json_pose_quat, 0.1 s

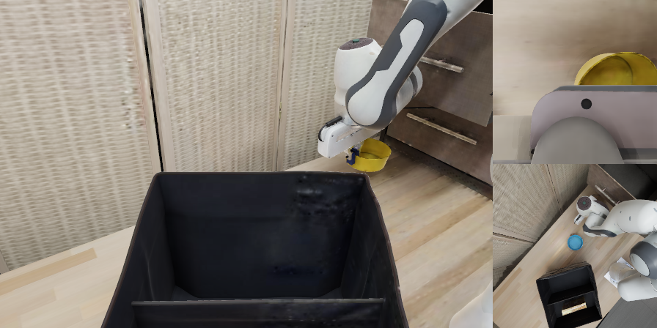R 476 -152 82, 0 -18 -98, 0 -98 18, 2. Camera -70 511 566, 72 -45 -52, -53 -85 0
{"arm": {"position": [0.476, -0.152, 0.082], "rotation": [0.091, 0.996, 0.001, 0.001], "gripper": 0.002}}

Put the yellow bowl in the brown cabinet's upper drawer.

{"arm": {"position": [0.475, -0.120, 0.105], "rotation": [0.087, 0.996, 0.002, -0.001], "gripper": 0.000}}
